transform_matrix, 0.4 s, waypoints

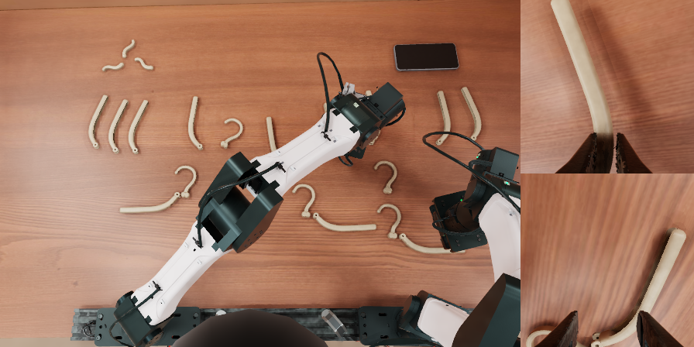R 182 -326 57, 2 -1 -100, -97 -23 -2, 38. L 385 -123 41, 34 7 -94, -27 -95 -17, 12. Camera 13 11 930, 31 3 -95, 0 -100 -3
right matrix: 0.228 -0.973 0.018 0.182 -0.974 -0.228 -0.008 -0.326 0.011 -0.015 -1.000 0.057; gripper: 0.038
left matrix: 0.900 -0.275 0.339 0.385 -0.315 -0.946 0.071 -0.123 0.301 -0.170 -0.938 0.041; gripper: 0.012

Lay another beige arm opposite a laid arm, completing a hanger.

right matrix: 0.488 -0.873 0.021 0.239 -0.873 -0.488 -0.016 -0.339 0.025 -0.010 -1.000 0.065; gripper: 0.039
left matrix: 0.779 -0.588 0.218 0.361 -0.600 -0.800 -0.018 -0.071 0.185 -0.117 -0.976 0.074; gripper: 0.000
